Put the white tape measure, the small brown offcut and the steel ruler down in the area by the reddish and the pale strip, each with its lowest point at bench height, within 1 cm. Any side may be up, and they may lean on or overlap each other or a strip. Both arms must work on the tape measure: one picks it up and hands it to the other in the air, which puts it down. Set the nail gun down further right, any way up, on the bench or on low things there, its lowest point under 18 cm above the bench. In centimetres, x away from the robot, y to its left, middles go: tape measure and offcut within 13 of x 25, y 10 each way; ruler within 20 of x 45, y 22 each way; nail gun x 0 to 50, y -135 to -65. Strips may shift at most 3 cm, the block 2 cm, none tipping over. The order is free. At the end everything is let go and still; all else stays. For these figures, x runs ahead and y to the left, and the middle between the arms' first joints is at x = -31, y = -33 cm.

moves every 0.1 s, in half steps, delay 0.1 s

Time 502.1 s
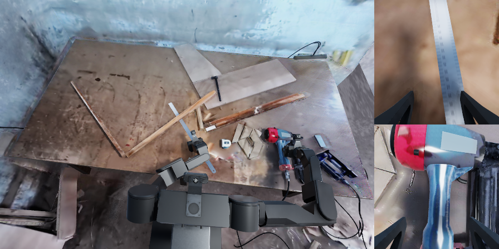C561 R666784365499587550600500502075e650717269 L515812388473578557592503538047e470778327

L484520477e502536446
L490524471493494490500
L496520472495496490500
L492520473495498490500
L496520476493498492500e505524458
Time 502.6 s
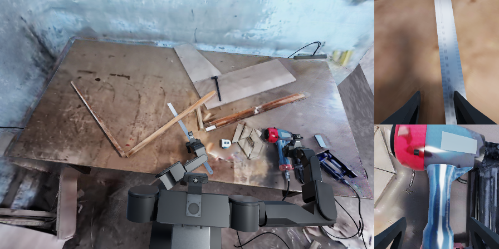C561 R666784365499587550600500502075e650717269 L511812387473576559591501541040e469782321

L493520480494498496500e505520462
L498520478494496496500
L508518479494498496500
L510518479494500496500
L510518479494500496500
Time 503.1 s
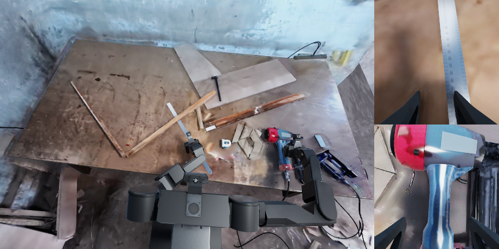C561 R666784365499587550600500502075e650717269 L509812386473576559591500542040e468785318

L507518481494500498500
L505518484494500498500
L501518486
L501516486
L501516486
L499516488
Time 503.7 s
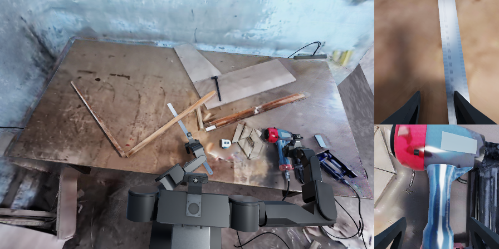C561 R666784365499587550600500502075e650717269 L510812386474577558591499542040e469785317

L499516488
L499516488
L499516488
L499516488
L499516488
L499516488
L499504488
L499492488
L498480494
L498470502e514512475
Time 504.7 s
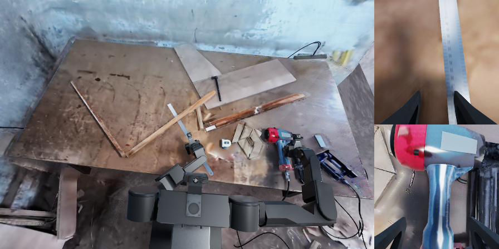C561 R666784365499587550600500502075e650717269 L511812383475580555591500542040e469785317

L497472510e516512473
L502488502501496492500
L511486517506500498522
L516486527506500500522
Re500500500 L516484523504500500512e515488519
